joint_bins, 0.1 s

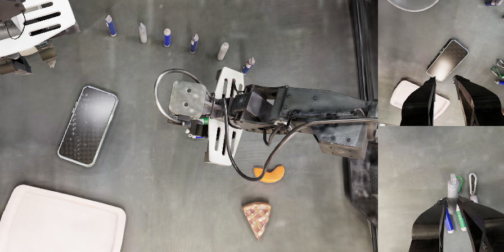R joints -16 4 32 9 26 -13, 107 -54 79, 7 47 -88, 99 -16 -1, 11. L joints 31 -3 10 1 84 -82, 167 183 199, 0 2 -100, 37 -93 -2, 25. Camera -3 1 701, 16 -7 -98, 0 -100 7

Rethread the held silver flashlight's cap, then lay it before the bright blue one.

130 130 123 124 144 128 0 128 128 128 128 128 128 102
